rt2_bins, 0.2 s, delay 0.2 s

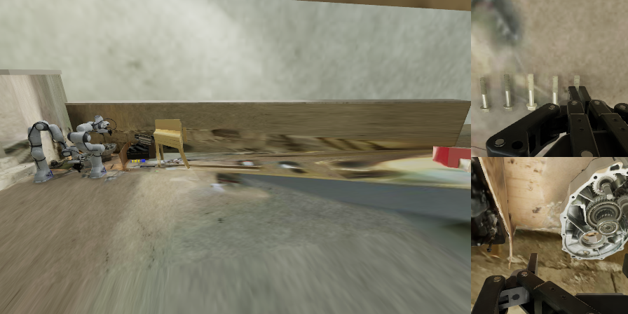R 352 -363 418, 51 -1 -86, 1 100 -1, 88. L 98 -31 20, -5 0 -100, 0 100 0, 5. Camera -2819 -1555 1229, 92 -17 -36, -19 -98 0

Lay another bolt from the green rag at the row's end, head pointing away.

0 128 128 128 128 128 128 0 128 128 128 128 128 128 255
